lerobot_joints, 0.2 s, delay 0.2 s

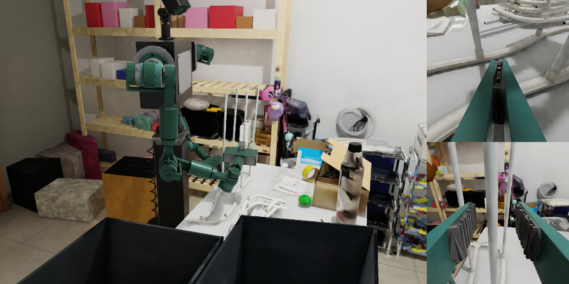R joints -93 95 88 -71 95 70 -112, 344 23 239, 6 100 2, 100 -6 -3, 39. L joints 101 115 -76 -48 8 -23 22, 264 52 35, 72 -60 -35, -64 -77 0, 0. Torso joints 13. Base. Head -15 58. Camera 437 -1515 821, -15 93 -34, 99 16 0
{"right_j1.pos": -93.2, "right_j2.pos": 94.9, "right_j3.pos": 88.2, "right_j4.pos": -71.3, "right_j5.pos": 95.2, "right_j6.pos": 70.0, "right_j7.pos": -111.9, "right_grip.pos": 49, "left_j1.pos": 101.2, "left_j2.pos": 114.8, "left_j3.pos": -75.5, "left_j4.pos": -48.3, "left_j5.pos": 7.8, "left_j6.pos": -23.1, "left_j7.pos": 22.0, "left_grip.pos": 0, "t1.pos": 12.9, "forward.pos": 0.0, "left.pos": 0.0, "turn_left.pos": 0.0, "pan.pos": -14.9, "tilt.pos": 58.0}

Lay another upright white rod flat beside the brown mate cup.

{"right_j1.pos": -93.0, "right_j2.pos": 95.8, "right_j3.pos": 88.0, "right_j4.pos": -70.7, "right_j5.pos": 95.2, "right_j6.pos": 69.8, "right_j7.pos": -112.3, "right_grip.pos": 50, "left_j1.pos": 101.8, "left_j2.pos": 115.3, "left_j3.pos": -76.1, "left_j4.pos": -50.2, "left_j5.pos": 8.0, "left_j6.pos": -19.3, "left_j7.pos": 22.0, "left_grip.pos": 0, "t1.pos": 12.9, "forward.pos": 0.0, "left.pos": 0.0, "turn_left.pos": 0.0, "pan.pos": -14.8, "tilt.pos": 57.9}
